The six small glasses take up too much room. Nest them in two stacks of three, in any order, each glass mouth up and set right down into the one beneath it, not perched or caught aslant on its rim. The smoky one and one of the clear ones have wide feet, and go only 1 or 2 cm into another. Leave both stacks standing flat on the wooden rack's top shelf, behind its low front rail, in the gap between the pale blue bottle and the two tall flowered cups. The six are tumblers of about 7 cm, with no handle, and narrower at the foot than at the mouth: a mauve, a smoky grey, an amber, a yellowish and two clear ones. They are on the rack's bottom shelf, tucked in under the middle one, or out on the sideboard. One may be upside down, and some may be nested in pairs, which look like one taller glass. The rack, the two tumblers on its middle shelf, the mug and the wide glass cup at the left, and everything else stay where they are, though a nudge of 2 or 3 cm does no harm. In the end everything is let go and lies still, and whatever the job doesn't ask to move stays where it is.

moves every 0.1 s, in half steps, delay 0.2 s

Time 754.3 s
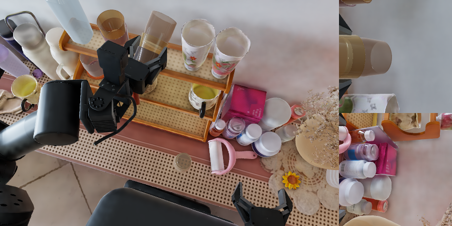C571 R562659256515528595599499484106e533615125 L490614335543517589590501456065e390633263

L500478500505500496490
L502480499
L500478500505500496490
L500478500505500496490
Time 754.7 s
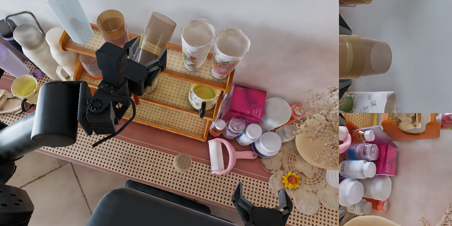C571 R562659256515528595599499484106e533615125 L490614334544517588590502455065e389632263

L500484500
L500492500
L500494500
hold
